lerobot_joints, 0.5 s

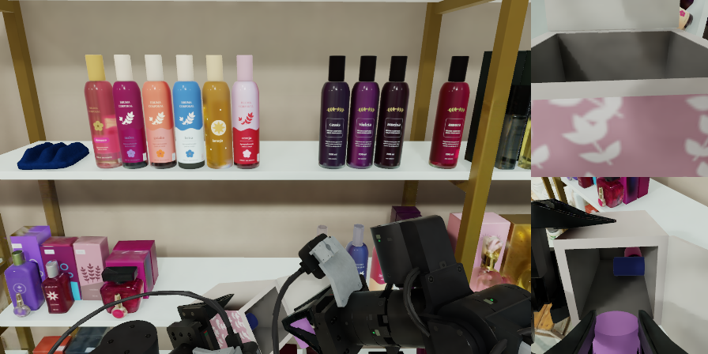R joints 25 56 52 -27 -24 -13, 262 -54 172, 55 69 -47, 78 -62 -1, 26. L joints -33 72 20 52 4 63, 311 31 118, 79 -61 -1, -29 -36 -89, 83. Camera -124 -7 498, 95 -1 -32, -1 -100 0
{"right_j1.pos": 24.7, "right_j2.pos": 56.3, "right_j3.pos": 52.5, "right_j4.pos": -26.7, "right_j5.pos": -23.7, "right_j6.pos": -12.7, "right_grip.pos": 26, "left_j1.pos": -33.2, "left_j2.pos": 72.4, "left_j3.pos": 20.1, "left_j4.pos": 51.6, "left_j5.pos": 4.3, "left_j6.pos": 62.6, "left_grip.pos": 85}

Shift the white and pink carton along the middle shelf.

{"right_j1.pos": 33.1, "right_j2.pos": 66.8, "right_j3.pos": 52.9, "right_j4.pos": -14.8, "right_j5.pos": -14.5, "right_j6.pos": -9.0, "right_grip.pos": 0, "left_j1.pos": -33.2, "left_j2.pos": 72.4, "left_j3.pos": 20.1, "left_j4.pos": 51.3, "left_j5.pos": 4.4, "left_j6.pos": 62.6, "left_grip.pos": 71}
